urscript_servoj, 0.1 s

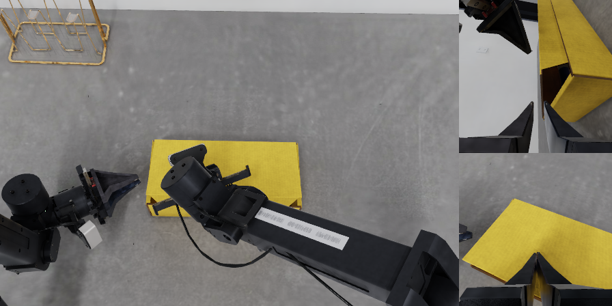R joints 55 105 75 -19 24 24, 328 55 117, 64 26 -72, 39 -92 1, 0. L joints 5 106 23 72 67 94, 328 171 96, 46 -88 -9, -16 2 -99, 12. Camera 1 -3 853, 45 -1 -89, 1 -100 1
servoj([0.9658, 1.8379, 1.3055, -0.3282, 0.4152, 0.4155]) # right
rq_move(255) # right
servoj([0.0840, 1.8507, 0.3929, 1.2596, 1.1651, 1.6474]) # left
rq_move(222) # left

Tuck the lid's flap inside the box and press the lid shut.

servoj([0.9833, 1.8566, 1.2636, -0.2868, 0.3600, 0.4134]) # right
servoj([0.1635, 1.6886, 0.3565, 1.1106, 1.1681, 1.6457]) # left
rq_move(174) # left
